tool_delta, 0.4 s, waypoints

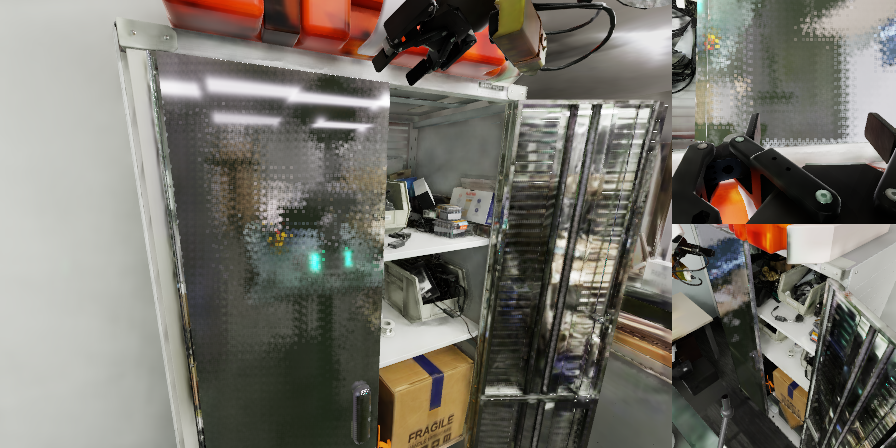R 88 -138 461, -61 47 64, -73 -1 -69, 86. Camera 545, 0 21 98, 100 0 0

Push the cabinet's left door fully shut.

R499500502500500500501
